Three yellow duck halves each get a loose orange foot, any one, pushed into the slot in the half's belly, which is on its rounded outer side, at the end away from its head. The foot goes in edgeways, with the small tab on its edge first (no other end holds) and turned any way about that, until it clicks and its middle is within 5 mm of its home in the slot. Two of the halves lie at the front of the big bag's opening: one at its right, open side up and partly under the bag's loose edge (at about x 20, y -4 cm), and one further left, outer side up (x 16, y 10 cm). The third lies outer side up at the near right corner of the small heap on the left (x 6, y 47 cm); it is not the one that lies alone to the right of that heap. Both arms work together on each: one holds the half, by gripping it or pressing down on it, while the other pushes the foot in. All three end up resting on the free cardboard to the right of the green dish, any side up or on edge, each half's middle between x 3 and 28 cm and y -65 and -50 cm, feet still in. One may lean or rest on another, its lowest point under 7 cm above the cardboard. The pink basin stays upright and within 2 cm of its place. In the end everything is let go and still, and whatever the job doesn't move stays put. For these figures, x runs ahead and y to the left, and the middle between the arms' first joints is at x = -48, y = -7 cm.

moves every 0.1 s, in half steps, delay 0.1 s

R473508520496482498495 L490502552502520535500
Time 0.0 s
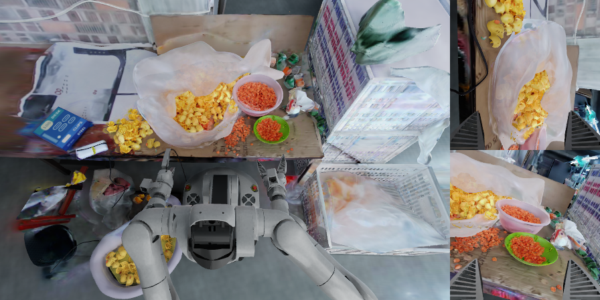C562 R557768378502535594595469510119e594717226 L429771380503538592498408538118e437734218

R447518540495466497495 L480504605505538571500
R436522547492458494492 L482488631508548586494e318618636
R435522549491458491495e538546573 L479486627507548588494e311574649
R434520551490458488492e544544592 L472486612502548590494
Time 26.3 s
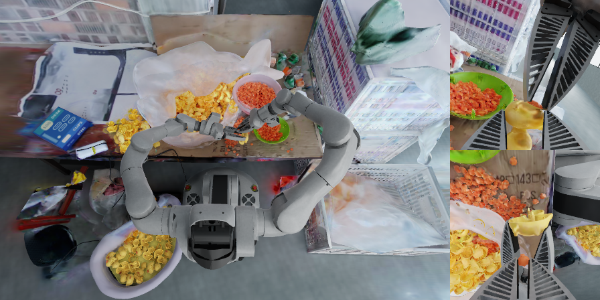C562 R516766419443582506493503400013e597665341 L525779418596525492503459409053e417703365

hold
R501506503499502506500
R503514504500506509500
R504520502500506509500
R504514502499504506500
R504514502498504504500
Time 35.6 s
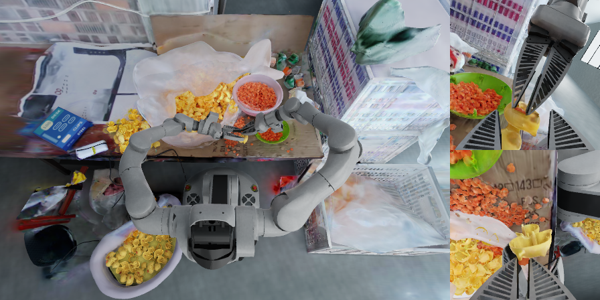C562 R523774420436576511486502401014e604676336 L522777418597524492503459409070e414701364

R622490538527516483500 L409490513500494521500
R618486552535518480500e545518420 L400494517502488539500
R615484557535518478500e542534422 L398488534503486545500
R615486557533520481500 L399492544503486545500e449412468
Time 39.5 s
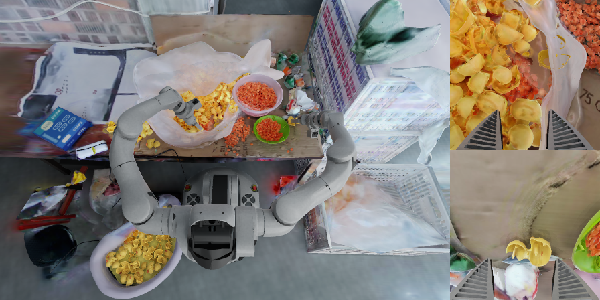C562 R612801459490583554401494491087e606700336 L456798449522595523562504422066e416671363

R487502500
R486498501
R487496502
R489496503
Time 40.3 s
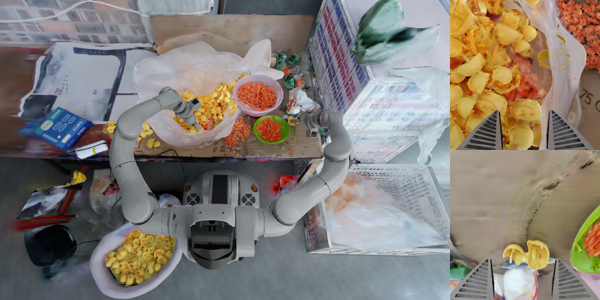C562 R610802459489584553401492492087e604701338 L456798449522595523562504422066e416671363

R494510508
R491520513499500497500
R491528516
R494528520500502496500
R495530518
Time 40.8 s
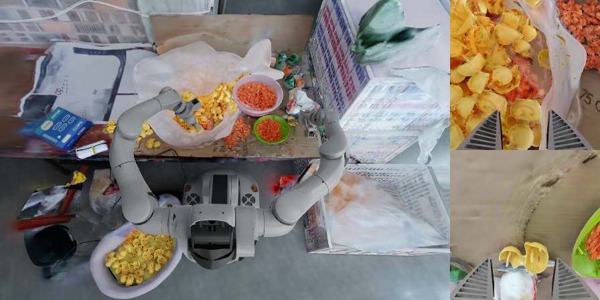C562 R609805461490584553401493493087e601704341 L456798449522595523562504422066e416671363

R497530519
R499524515
R496520512
R498512508
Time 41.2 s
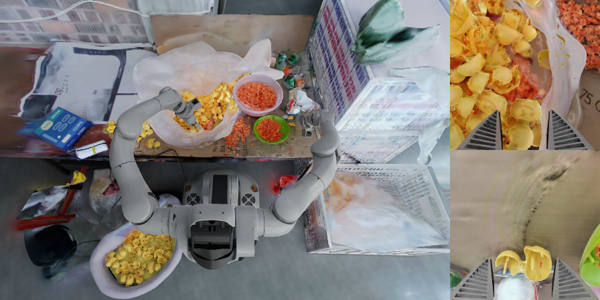C562 R608810465491585553400494493087e597708344 L456798449522595523562504422066e416671363

R499508506
R500504504
hold
R499500502502500501487
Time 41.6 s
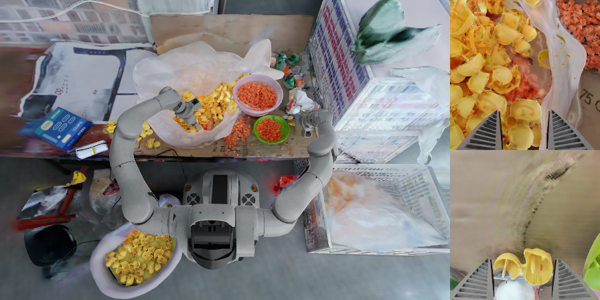C562 R608812465491585552400494493087e595710345 L456798449522595523562504422066e416671363

R501498503502500501487
R504498500501500498493
R503500499501500498493
R503500499500500500493
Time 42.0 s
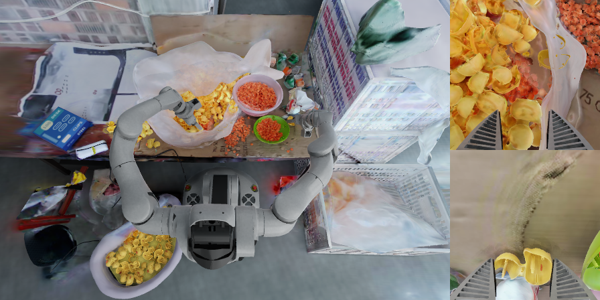C562 R607812465491584553400493493080e595710345 L456798449522595523562504422066e416671363

hold
hold
hold
hold
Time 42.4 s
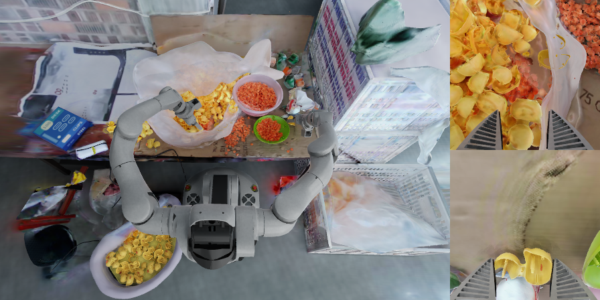C562 R608811466491584553400493493080e595710345 L456798449522595523562504422066e416671363

hold
hold
R505492498 L504508502
R505482498 L505518503
R514472494 L508522502500502500500
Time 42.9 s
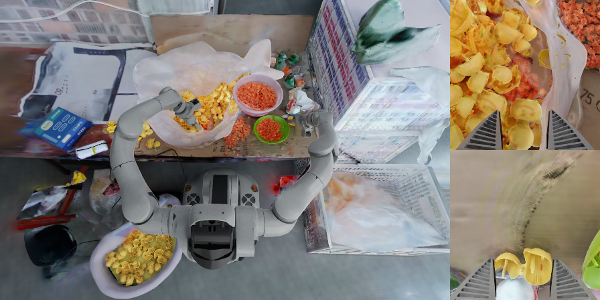C562 R608811465490584553400493493080e596709345 L457800449522595522563504422066e417672364

R524468490 L510522503
R537476481 L508522506502504501500
R545484476 L505524507
R542500477 L505524507
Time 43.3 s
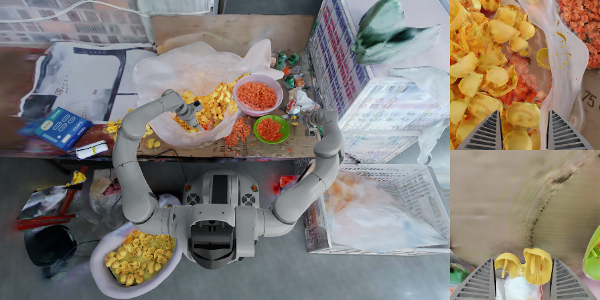C562 R613807462491585553400493493080e599706342 L459804449522595522562504421066e419675365

R537510481 L503524506
R524520488 L503520506
R514526491 L502518505
R504520497500498500504 L502512505
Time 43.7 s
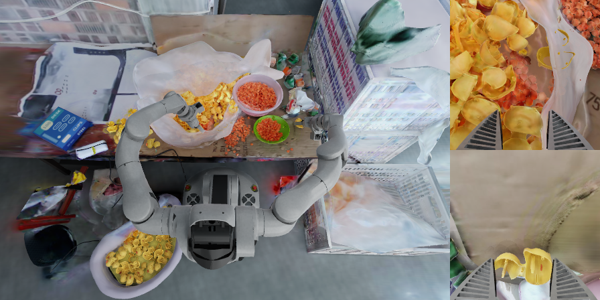C562 R619809459491584553400493493080e601707340 L460808450522595522562504421066e421678366

R497514501500498500490 L500508504
R496506503 L500504504
R496502503500500500504 L498502504
R497502501500500500514 L498500504501500503475
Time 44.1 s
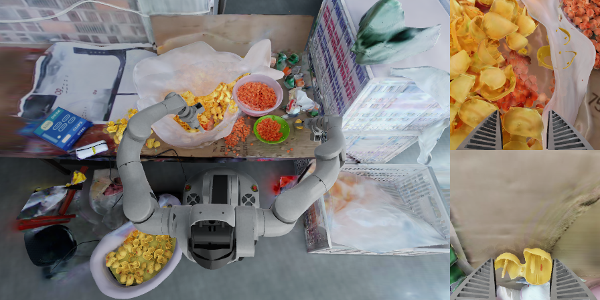C562 R619811458491584553400493493080e600709340 L460809450522595522562504421066e422679366

R497502501500500500513 L498500504501500503475
R497502501500500500509 L499500502500502500490
L499500502500502500490
L500500500500500500490
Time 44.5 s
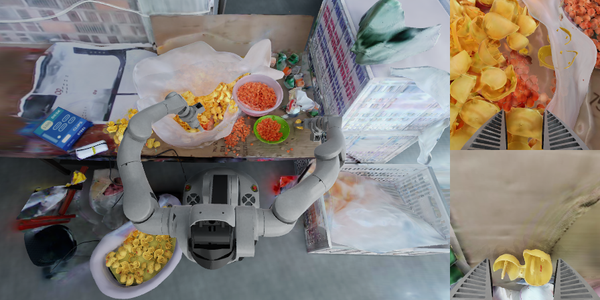C562 R619811458491585553400494493091e600709340 L460809451522595522561504421052e422679366

hold
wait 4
R501486494 L500496500
R502472488 L500490500
R510438481 L498478499
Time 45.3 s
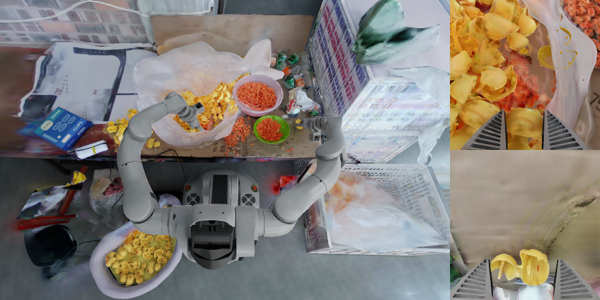C562 R618810458490584553401493493091e602707339 L460809450521595522561505421052e422679366

R513416475 L498468499
R484398466498482487460 L493438492
R456396456494462474460 L489414487
R500500500500500500500 L500500500
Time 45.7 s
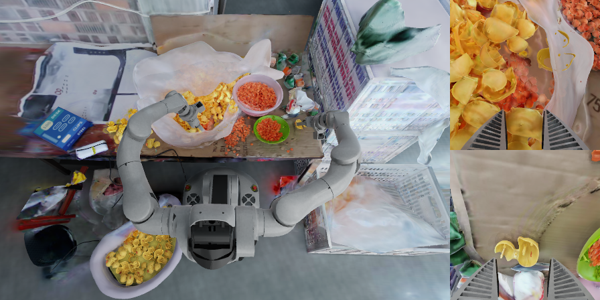C562 R615796451491587549401500483060e608697333 L460805449522595521561504421052e422677366

R500500500500500500525 L500500500500500500490
R500512470494490490524 L505512478
R489480494499494497512 L501486494
R508496498 L499494502
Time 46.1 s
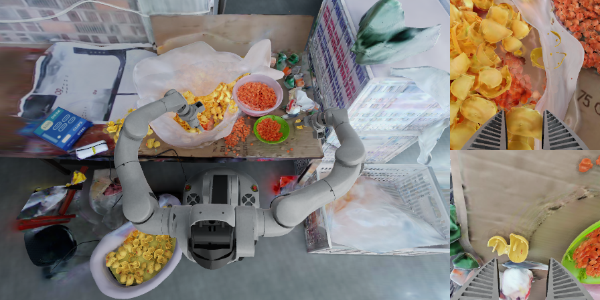C562 R613794450491587548402501479071e609694331 L460804448522595520561503420052e420675365

R506500497 L500496500
R504500497 L500496500
R504500497 L501496503
R504502497
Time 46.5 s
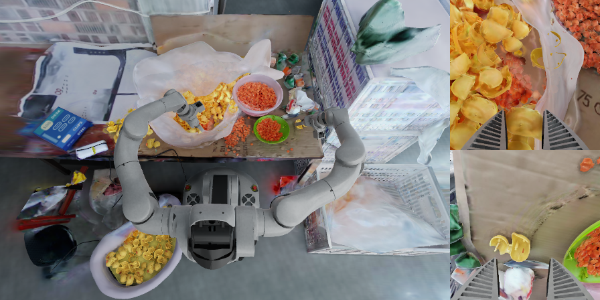C562 R613794450491587548402502480071e609694331 L460804448522595521561503420052e420674365

hold
hold
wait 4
R461474472495480488460 L500494500
R422448447492458477460 L497488501
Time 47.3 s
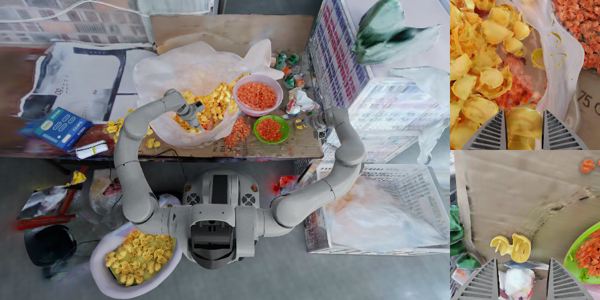C562 R613794448492588546403503477062e609693331 L460803448522595521561503421052e420674365

R392444447494450477476 L497476501
R380460445493450478500 L497468501
R376480443491450479500 L488438489
R374486446492450477500 L481412476
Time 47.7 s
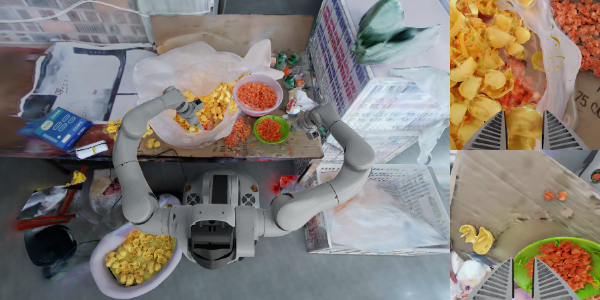C562 R592788435493592537418516445027e611685327 L460798447522595520561503420052e418670363

R371496449491448479500e482480529 L455420460
R371500453490446481500e473482542 L435442447
R366516453486446484500 L420470434
R365518460488446484500 L418484433e394488439
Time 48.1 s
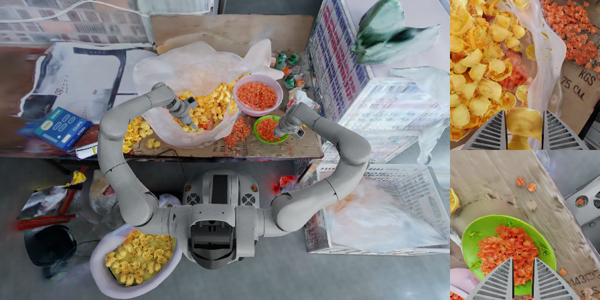C562 R567787425495596528446521418027e606679333 L451785438522596520560503420052e407660356

R360518468490444485500 L446492462e432502461
R359520472489444487500 L478498490
R358522474488444489500 L495500504
R359522472488444489500e412502571 L497500505
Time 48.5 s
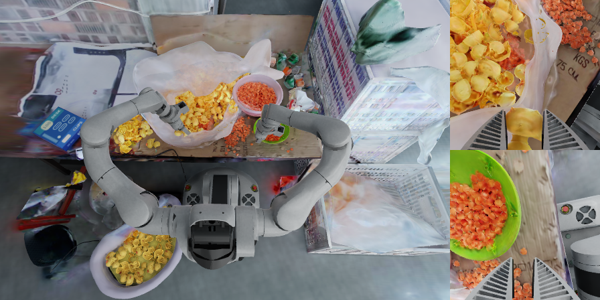C562 R541791418496598518483517403027e594674347 L443784430522595520561502421052e395659349

R359524472487442491496e409512565 L495500504
R361532467486444492500 L495500504
R365546468487444495500 L498500504
R368560470486442497500
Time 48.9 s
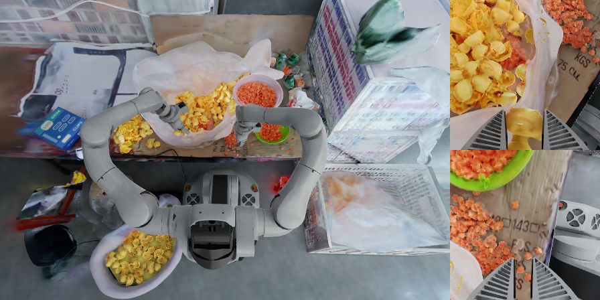C562 R515795413497600509523509403023e576676359 L443784431522595520561503421052e395659349

R405594474486446497500
R441622480487450500500
R474586481489470499500
R484532483495490502500
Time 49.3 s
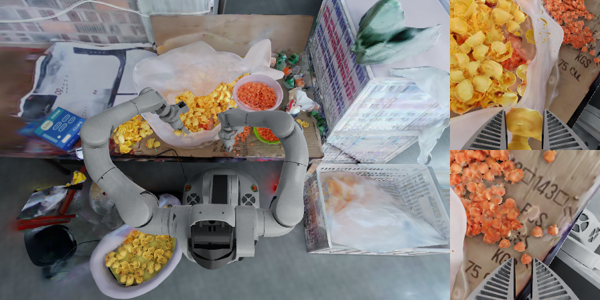C562 R500812411498600500555501416023e562687365 L443784431522595521561503421052e395659349

R494504494
R495502497
R496500500
R496500500
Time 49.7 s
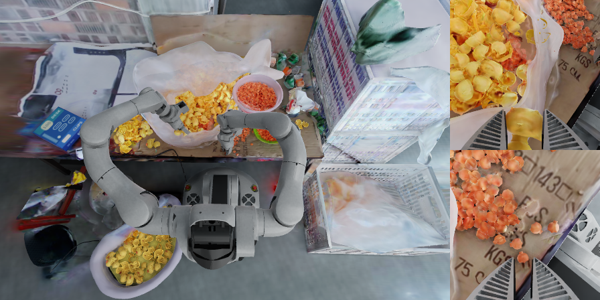C562 R499815409498600498557500418023e560689365 L443784431522595521561503421052e395659349

hold
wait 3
R498502499
R500502500500498500500
hold
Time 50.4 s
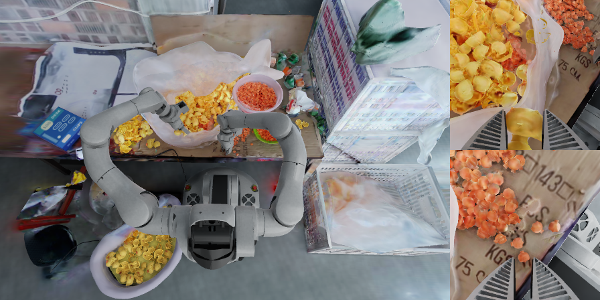C562 R499815409498600499557500418023e560689365 L443784431522595521561503421052e395659349

R500502500498496499500e486484501
Re483480502
R493494505
R502500501500498500500
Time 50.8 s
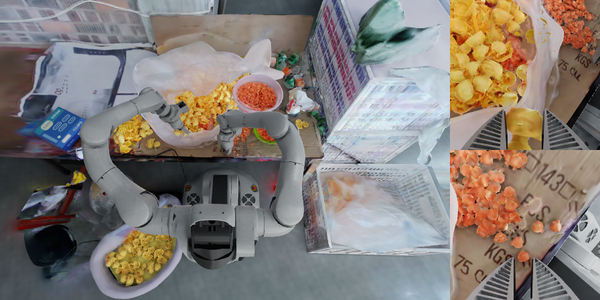C562 R499815409498600498559499419023e559688366 L443784431522595521561503421052e395659349

hold
R502502501500496500500
Re486484501
R500502500500496500500e486482501
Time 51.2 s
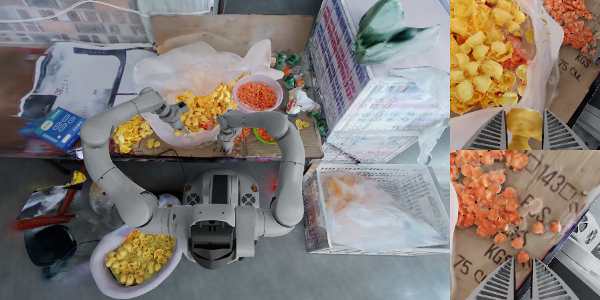C562 R499816409498600498560499420023e559687366 L443784431522595521561503421052e395659349

R496498503
R501502498500496500500
hold
R503504499
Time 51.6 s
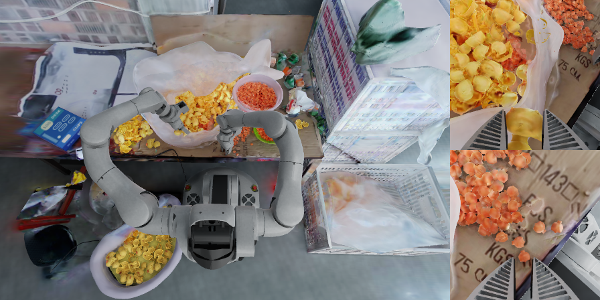C562 R499815409498600498561500421023e557685366 L443784431522595521561503421052e395659349

R500506500
R500508500e486492501
R501510498e486492501
R495504502
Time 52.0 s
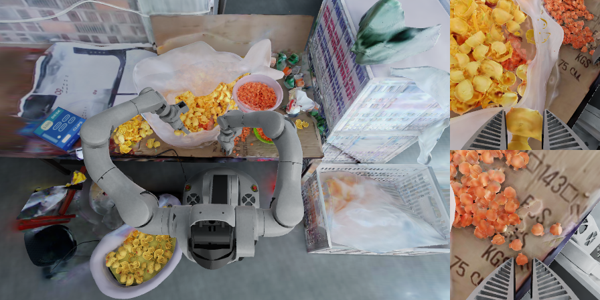C562 R499817409498600498562499421023e556685366 L443784431522595521561503421052e395659349

R497504501
R501506498
R502506496
R500506496
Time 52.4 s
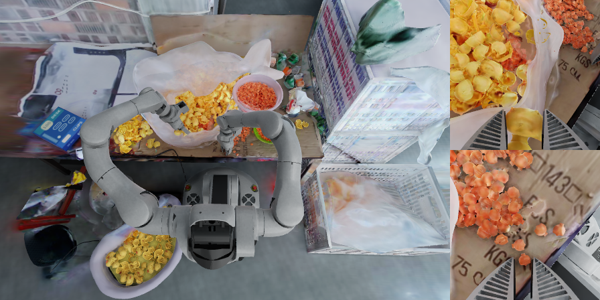C562 R499817410498600498562500421023e555684366 L443784431522595521561503421052e395659349

R500504496
R500504496
R499504497
R501504498
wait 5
R500502500
hold
hold
hold
hold
R500500500498498499500
R500500500496498498500
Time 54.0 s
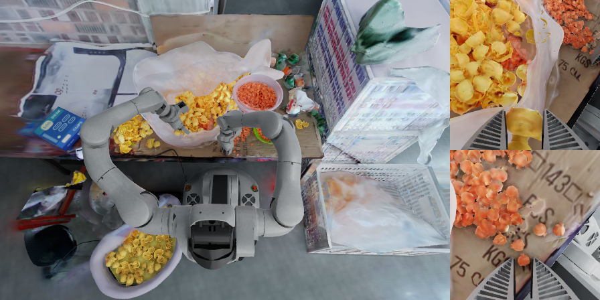C562 R499818409498600498562499422023e555685366 L443784431522595521561503421051e395659349

hold
R501502498
hold
Re491494500
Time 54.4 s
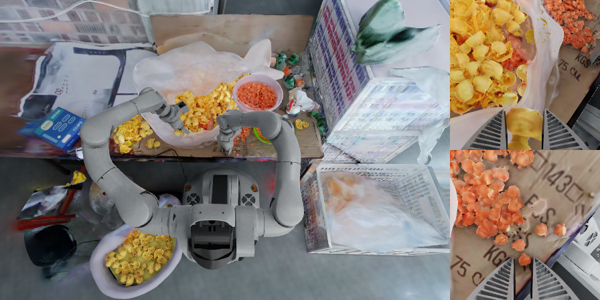C562 R499818410499600497562499422023e554685366 L443784431522595521561503421051e395659349

Re491494500
hold
hold
hold
